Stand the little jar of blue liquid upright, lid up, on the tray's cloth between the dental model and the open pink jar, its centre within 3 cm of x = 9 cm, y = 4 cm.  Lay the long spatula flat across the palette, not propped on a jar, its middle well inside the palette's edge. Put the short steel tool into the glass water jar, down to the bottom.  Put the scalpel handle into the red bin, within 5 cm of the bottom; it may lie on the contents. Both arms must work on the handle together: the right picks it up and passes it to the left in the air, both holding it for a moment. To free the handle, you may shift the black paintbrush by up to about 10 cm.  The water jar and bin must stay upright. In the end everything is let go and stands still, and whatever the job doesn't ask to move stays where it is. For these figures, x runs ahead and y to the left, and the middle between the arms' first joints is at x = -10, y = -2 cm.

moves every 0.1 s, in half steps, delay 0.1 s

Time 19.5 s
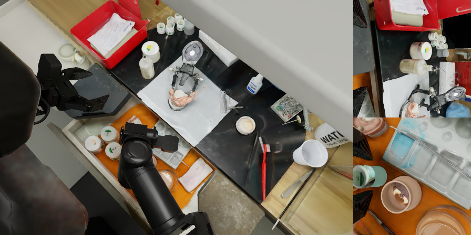C571 R465729298478597502493500400054e511632224 L450678341562560551565498424095e355603252

R507434499
R517414497500498497500
R544398499502496487495
R567392497502494482495
R581390497502492479492
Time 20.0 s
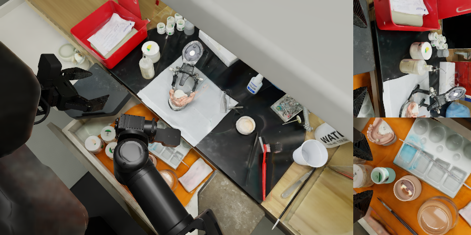C571 R470709297483598501494500400052e518629224 L450678341562560551565498424095e355603252

R586390497503492477494
R593396507503492475490e636388594
R617400520503488469492e629364603
R634416545506488466489
R635434553506490469492
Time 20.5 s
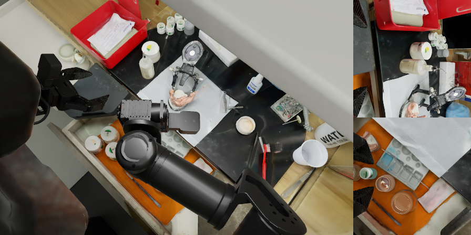C571 R491685297502600501501501400040e541611237 L450678341562560551565498424095e355603252

R634458554503492472490
R636472560502494473493
R635480564502494473489e528434523
R634480565502494473492e522434526
R632486567502494473491
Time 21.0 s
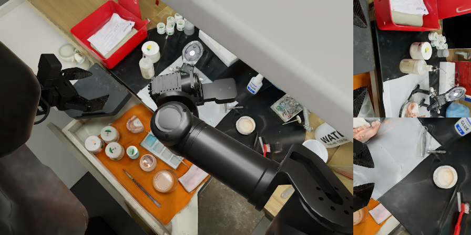C571 R523677311525597504510501401026e551594243 L450678341562560551565498424095e355603252

R624494567502494476494
R598516558502496482495
R577532550502498487500
R548532532499500493500e487494530
R531524520499500496500e490490527
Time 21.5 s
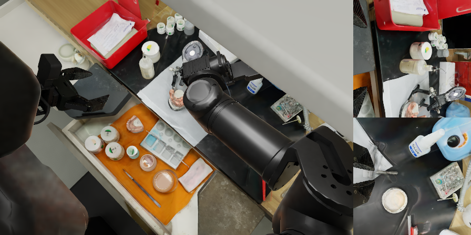C571 R547680325540592506515501401018e551588249 L450678341562560551565498424095e355603252

R515506513
R507500504
hold
hold
R507516501
R513534502
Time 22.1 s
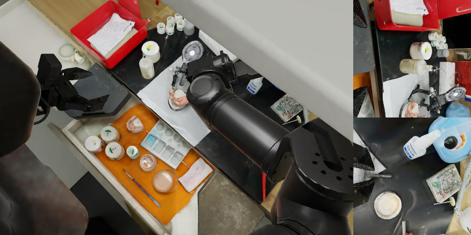C571 R550682327541591507515501401018e550587252 L450678341562560551565498424095e355603252

R511540497
R510538496
R504524499
R501514496
R499508499
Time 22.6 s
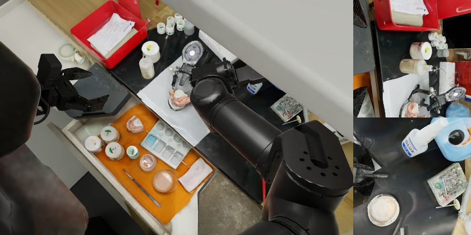C571 R553690328541591507515500401018e548590252 L450678341562560551565498424095e355603252

R500508500
R500506500
R500506497
R499506496
R499506496
R499506496
R499506496
R497506497
R497506497
R499506496
R499506496
R499506496
R499506496
R499506496
R499504496500500500494
R499500496500500500494
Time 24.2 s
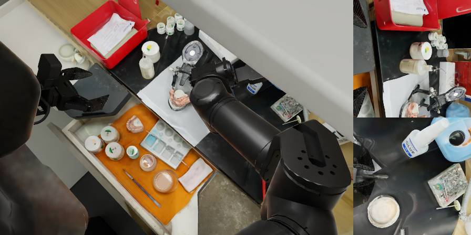C571 R553690328541591507515500401017e548590253 L450678341562560551565498424095e355603252

R499500496500500500484
R500502494499500501487
R500504494497500500493
R501504496497502500495
R501504496500502500495
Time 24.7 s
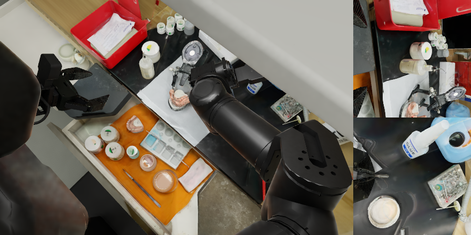C571 R553690328541591507516501401006e548590253 L450678341562560551565498424095e355603252

R500504494500500500495
R513500496
R524498499
R527482499
R527466496
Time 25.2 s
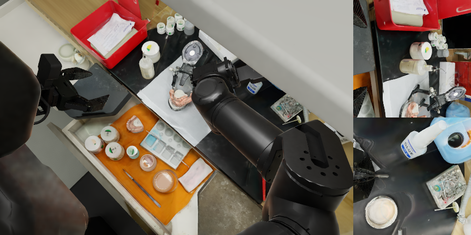C571 R554689328541591507516500401006e549589252 L450678341562560551565498424095e355603252

R514448500
R504440501
R501450504
R503462503
R503478503
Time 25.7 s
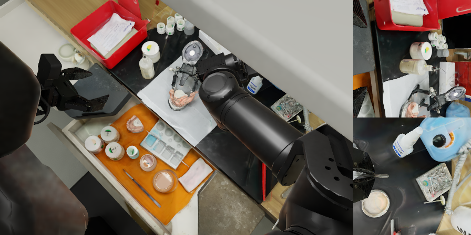C571 R556680327541591506516500401006e552584250 L450678341562560551565498424095e355603252

R501488504e501486504
R500494503e500490506
R501494504
R500496506
R501496504
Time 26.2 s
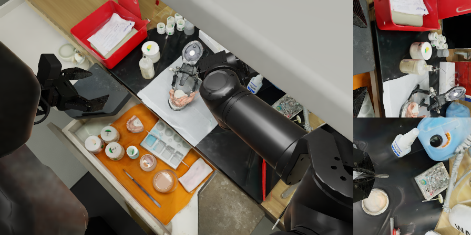C571 R557678327541591506515500401006e553582249 L450678341562560551565498424095e355603252

R500498503
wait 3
R486498489499500504495
R472496477498498510495
R454494456496498516495
R443494441494496520495
R423492424493494527495
R413490411491494531495
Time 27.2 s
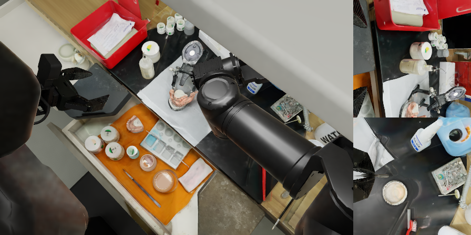C571 R545677318530595505519500402006e556581243 L450678341562560551565498424095e355603252

R406490407491494534495
R406490407491494534495
R406492407493494532495
R404492407493494532495
R404508407491492531495
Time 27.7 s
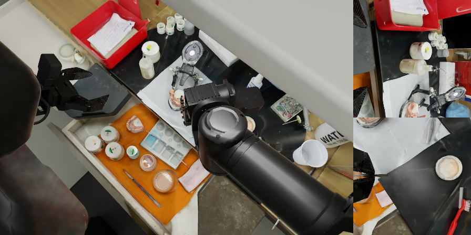C571 R521674296501600499525499403006e560582228 L450678341562560551565498424095e355603252

R408522411493494530495
R418558418493496524495e486550449
R426586424493496518495e478564460
R436612437493498513495
R450622448496500507495
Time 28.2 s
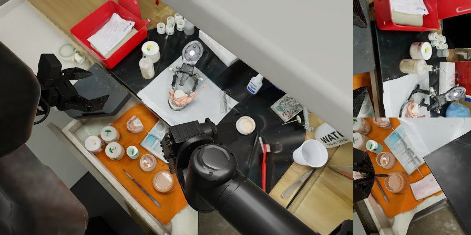C571 R501686279481598495530501405006e558590217 L450678341562560551565498424095e355603252

R458624457496500504495
R465620459496498504495
R478602474e465556501
R492588483e466550500
R496564493
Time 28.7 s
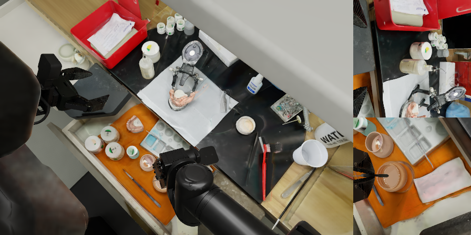C571 R494714271479598494531501405006e552603218 L450678341562560551565498424095e355603252

R499548496
R501536499
R503534497
R501520496497500500514
R497508494497500500510
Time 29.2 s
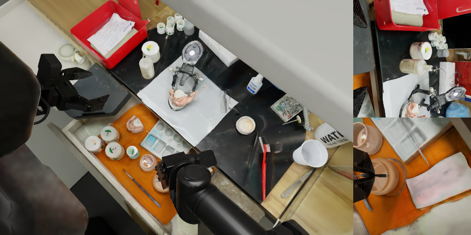C571 R494724272479598494531501405006e548608219 L450678341562560551565498424095e355603252

R496502496499500501508
R499502496
R500502494
R500502497
R500500497
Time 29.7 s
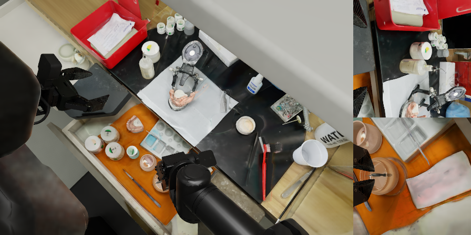C571 R494725271478597493531500405015e548608219 L450678341562560551565498424095e355603252

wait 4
R500482500
R500464500
R508434500501500499500
R517414500503498494500
R541396493507494487500
R557386484512490483500e531444428
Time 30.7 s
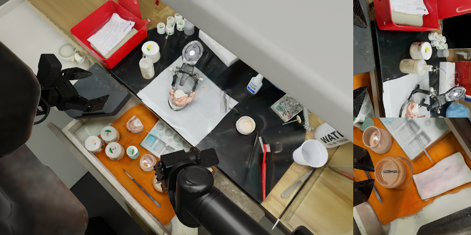C571 R495711270481598493532500405015e552602214 L450678341562560551565498424095e355603252

R575386477512488480505e526436415
R578390477510488482506
R599410481512488480506
R619426487514488478500
R637452489513490476500
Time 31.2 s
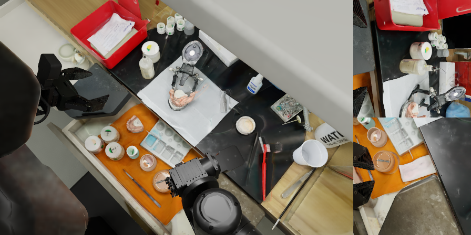C571 R514686264497600501544502410021e557586197 L450678341562560551565498424095e355603252

R643470495513490479500
R650480493510490479500
R651482492510492479500
R649484495512492478500
R647484493510492479500
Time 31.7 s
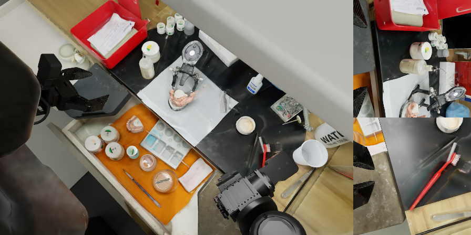C571 R548680262513598512555503416021e556572182 L450678341562560551565498424095e355603252

R642490493509492480500
R643494495510492482500
R617512494507494487500
R599522496503498492500
R564524499
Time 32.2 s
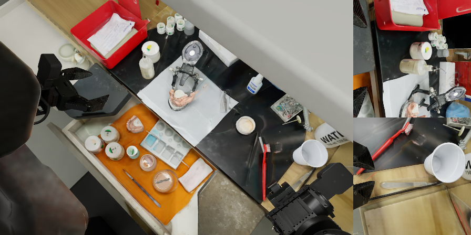C571 R580680260525595520561501421021e554569178 L450678341562560551565498424095e355603252

R542518503501498496500e504516510
R518508504e500514503
R501506499
R496506499
hold
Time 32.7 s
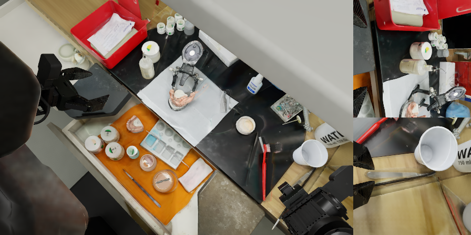C571 R587683260527594521562500421021e555571180 L450678341562560551565498424095e355603252

R501498504
R501498504
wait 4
R503516503
R506532506
R504540504
R501540501
R500528500
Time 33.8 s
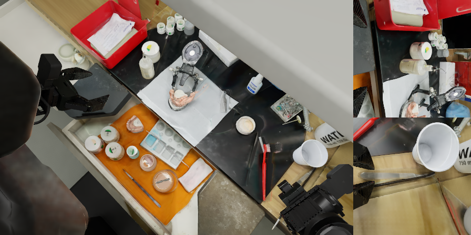C571 R589688262527594522562500422021e556573183 L450678341562560551565498424095e355603252

R497518497
R499510496
R499508496
R499506499
R497504497
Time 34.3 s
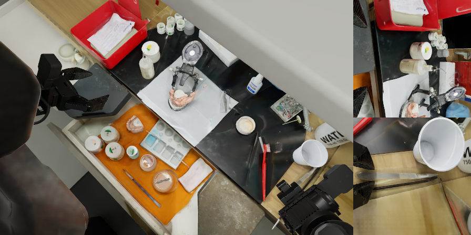C571 R589691262527594522562500422022e556575185 L450678341562560551565498424095e355603252

R497504497
R497504497
R497504497
R497504497
R497504497
R497504497
R497504497
R497504497
R497504497
R499502496
R499502496
R497502497
R497500497
R499500496499500501486
R499500496499500501486
R497500497499500501489
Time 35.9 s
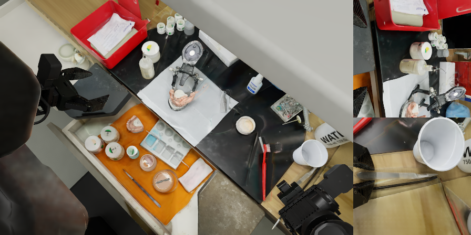C571 R589691262527594521562500422017e557575185 L450678341562560551565498424095e355603252

R496502499500500500494
R497502500500500500494
R497502497499500501494
R487498490
R478496483500498500490
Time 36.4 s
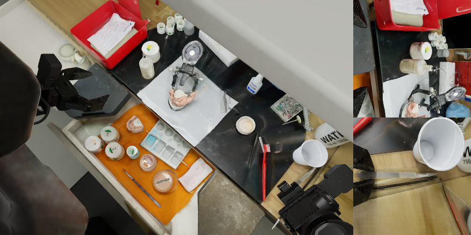C571 R589691262527594521562500421015e556575184 L450678341562560551565498424095e355603252

R471494473
R471492467500498500490
R472478471
R476466476
R480452480
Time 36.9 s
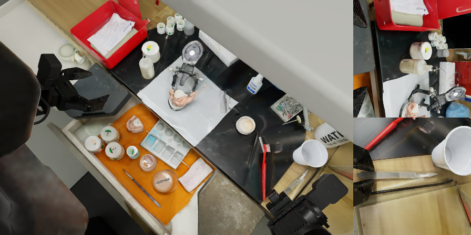C571 R580689255525595521564501423015e554571178 L450678341562560551565498424095e355603252

R485444484
R493450493
R499460496
R504476499
R510486502
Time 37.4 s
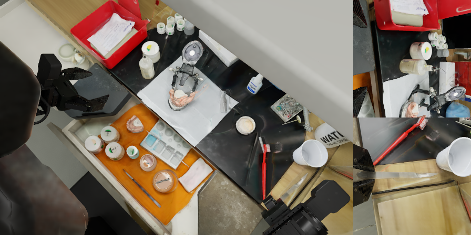C571 R574680251524595521564501423015e550566172 L450678341562560551565498424095e355603252

R510492504
R510492504
R510492504
R507494504
R504496501
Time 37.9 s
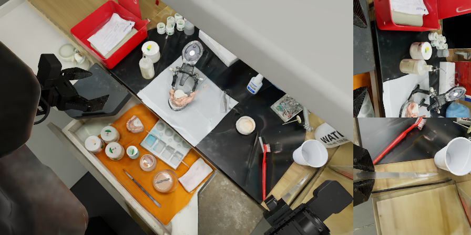C571 R575679252525594521564500423015e550565171 L450678341562560551565498424095e355603252

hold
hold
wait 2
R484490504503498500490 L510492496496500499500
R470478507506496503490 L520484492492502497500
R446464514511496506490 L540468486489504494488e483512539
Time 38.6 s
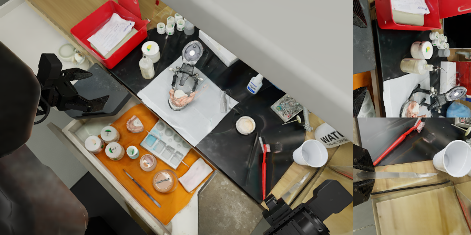C571 R573677252525594523564502423015e549564170 L451678340562561549564496424095e355604253

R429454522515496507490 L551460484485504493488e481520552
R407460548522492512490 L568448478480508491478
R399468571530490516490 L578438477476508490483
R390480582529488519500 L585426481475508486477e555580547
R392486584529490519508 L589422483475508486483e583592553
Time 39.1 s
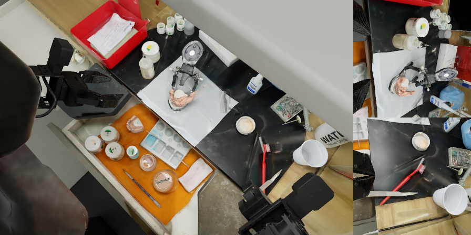C571 R554667265515589543567522429000e546561166 L465668332568566532559476423073e358612261

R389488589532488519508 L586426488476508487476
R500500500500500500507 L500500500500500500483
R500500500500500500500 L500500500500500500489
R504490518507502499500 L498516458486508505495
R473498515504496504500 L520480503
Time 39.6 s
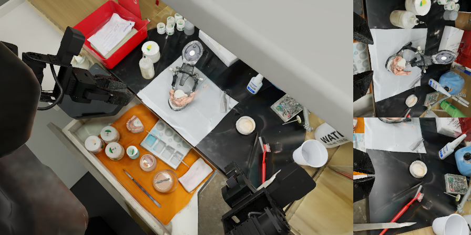C571 R544664276509583555568536436005e548563168 L474662326572567519555463425048e368623266

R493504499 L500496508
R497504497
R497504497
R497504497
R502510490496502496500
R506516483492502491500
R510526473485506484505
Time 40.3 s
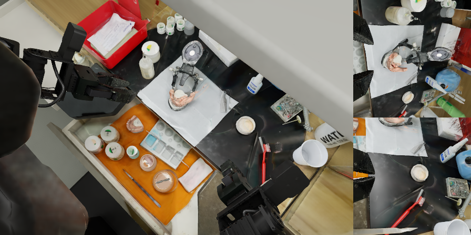C571 R543665276510584554568534435005e548565169 L476660327572566519554462425047e371625267

R516532465480508477505
R513544453475508474509
R518550446471510470507
R518552446469510469509
R515554446469510471506
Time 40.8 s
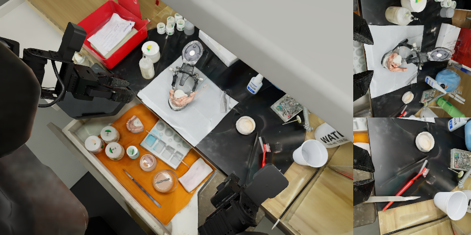C571 R550674264536587533566501425014e551571174 L476660327572566519554462425047e371625267

R510548456473508476507
R507540465479506479500
R505528476485504484500
R502522482489504491500
R501510493496502496500
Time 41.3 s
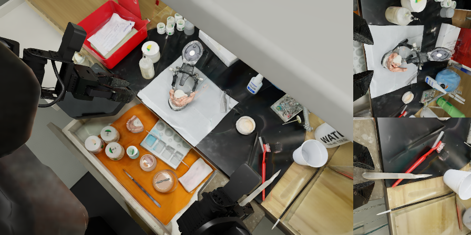C571 R554683255555583513559473423022e554582183 L476660327572566519555462425047e371625267

R500504497
hold
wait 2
R504514499
R510526499
R513532502499500499500
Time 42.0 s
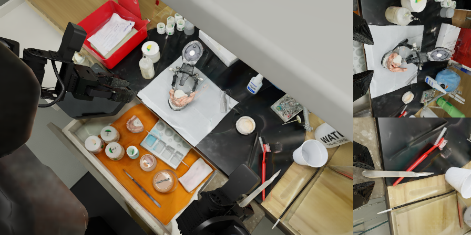C571 R555686254556582512558472423022e554584184 L476660327572566519555462425047e371625267

R514532503
R511526506
R510520504
R506510503501500499486
R500504500500500500486
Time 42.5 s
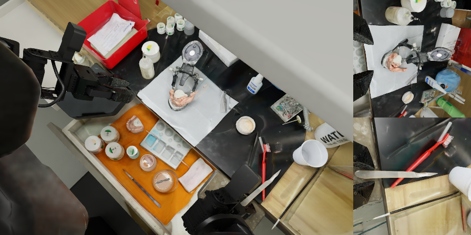C571 R558692255557581512557471423020e554587187 L476660327572566519555462425047e371625267

R501504499500500500490
R500504497500500500494
R500504497500500500494
R500504497499500501494
R499488499
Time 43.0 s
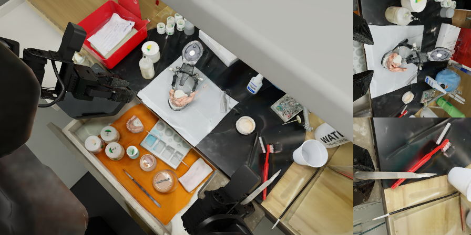C571 R558692255557581512557471423015e554586186 L476660327572566519555462425047e371625267

R497472500
R499448504
R501434507
R504442507
R504458507
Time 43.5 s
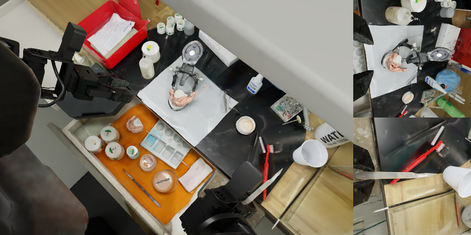C571 R557683255556582511558471424015e554582184 L476660327572566519555462425047e371625267

R504478504
R503490503
R503496500
R501496501
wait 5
R491488508504498504490 L507496499
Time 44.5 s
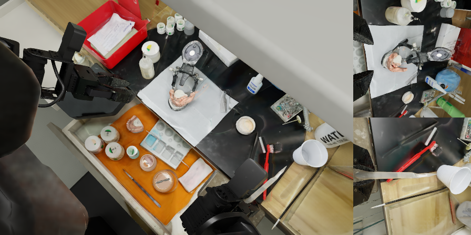C571 R557679256557582512558471423015e554580182 L476660327572566519555462425047e372626267

R481478518510496507490 L511490497497500497500
R466462536520492514490 L521482496493502496500
R450452549524490521490 L525478497493502496500e539526526
R440456562529488524490 L535468502492500494493e549532539
R433466571532486524490 L534472500489502494493
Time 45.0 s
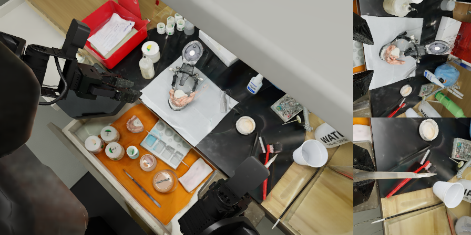C571 R548671264544585527565490425015e553575178 L480657324574566514552457427047e379630270

R428476570532486527490 L544464505486502491490
R427480571531486529490 L548460503485502493493e547526566
R427482571531486529490 L558464502483502491492e527518574
R426482575532486527490 L567472497483504491495
R424484574531486529490 L567490491486506494494
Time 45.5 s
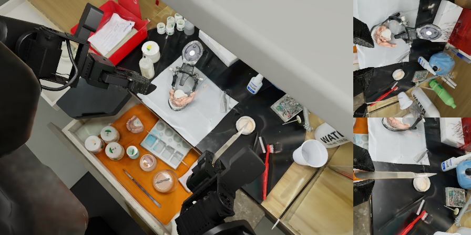C571 R530665283518581556572528436015e553575177 L492648324578562504548444433035e389636283

R423486573531486529490 L564502494489504494500e509504547
R423486573531486529490e498542518 L555510496493502496500e495500541
R420488570531484529490e497550523 L544516493496504499500
R429490561527488527490 L538512493
R436494554524490524490 L534510498496502499500e494498531
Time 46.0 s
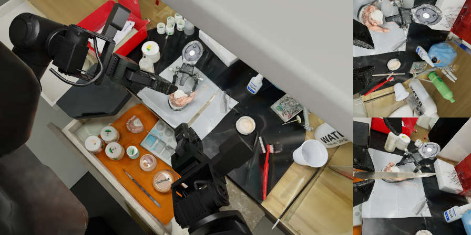C571 R511660302491563577568561458015e553582182 L505649323580559498545437436031e392637293

R453492543518492516490 L524506496e478494538
R469498528511494511490 L514510497
R483498514506496506490 L509504494
R494500506 L504502499e490498510
Le489498508
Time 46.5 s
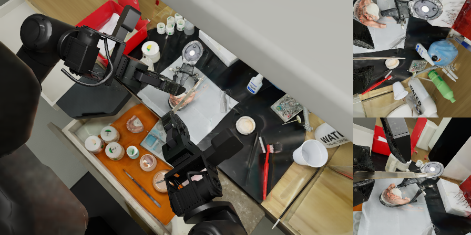C571 R503658310481552583562572469015e553588187 L509650323581559497544436437031e391636297

hold
hold
hold
hold
hold
hold
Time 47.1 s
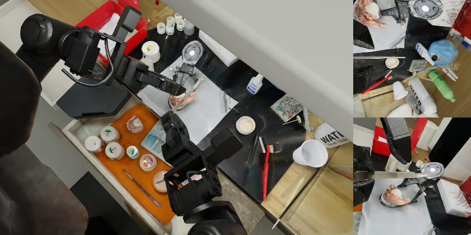C571 R503658310480552583562572470015e553589187 L509651323581559496544436437031e390636299

hold
L508506500
L516512499
L523514497499500499492e490496524
L524514496499500499492e487492532
L518518496501500501491
L517514495500500500495
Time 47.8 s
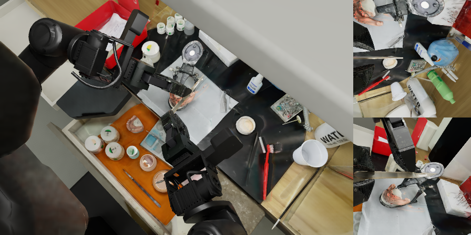C571 R503658310480552583562572470015e553589187 L514654323581558497544436437025e389635302

L511506497500500500477e498498516
L504502499499500501478e494496517
L499500499500502500485
L500500497
hold
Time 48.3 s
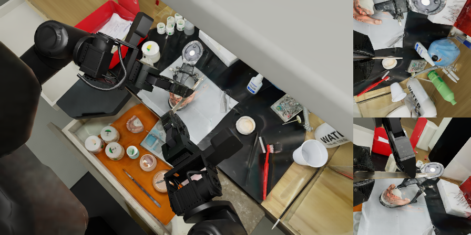C571 R503658310481552583562572470015e553589187 L516655323581558497544436437005e389635305

hold
hold
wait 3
R500500500500500500517
R500500500500500500516
R500500500500500500514
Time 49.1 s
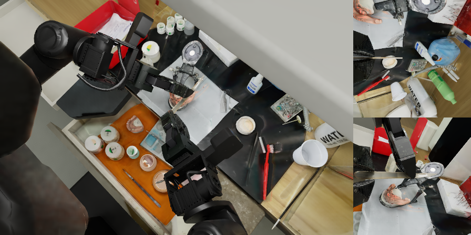C571 R503658310480552583562572470020e553588187 L516655322581558496543435437003e389635305

R500500500500500500506 Le496496510
R503492486 Le493496515
R506484472
R518478449 L489488511500498503499
R525474437 L474478519499496504499
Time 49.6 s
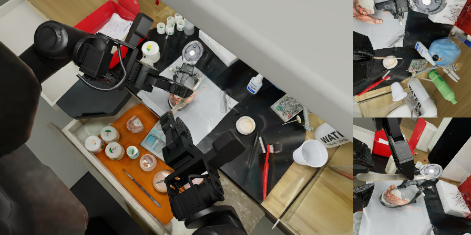C571 R504655307480551584562572470030e553585183 L515655322581559496544435437002e387634306

R540484430 L453464546500490506499
R550492431 L436460560500488508499e459478535
R556498434 L420472584501482513499e449470545
R554496438 L410484602500478517499
R543498452 L407494611500478520499
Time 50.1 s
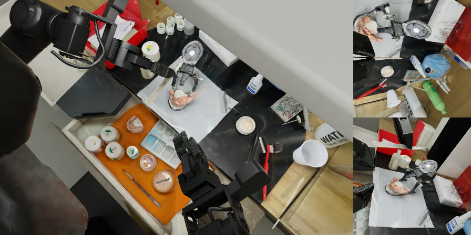C571 R513651292479551584562573471030e549569170 L501647335576564502554438443002e380630313

R533500465 L408500615500476520499
R516500482 L407502616497476520499
R509502492 L407502613497476520499
L405502618498474521499
L407500613498476521499
